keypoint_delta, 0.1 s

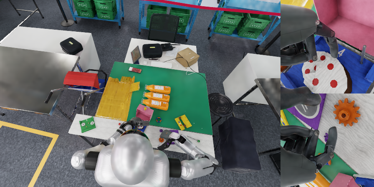R 250 1288 339, -2 100 1, -83 -2 56, 37, tips 16 98 123, 8 134 140, -4 97 79, -24 102 82, -45 98 76. L 27 1306 478, 32 94 -9, -45 7 -89, 56, tips -4 -85 132, -7 -145 145, -11 -95 78, -31 -98 78, -52 -94 71. Camera 1341, 2 84 54, 100 -3 0

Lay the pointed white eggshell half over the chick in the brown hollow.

R500500500504500498496500503t500500500i500500500r500500500 L509500498519498538481503463t500500500
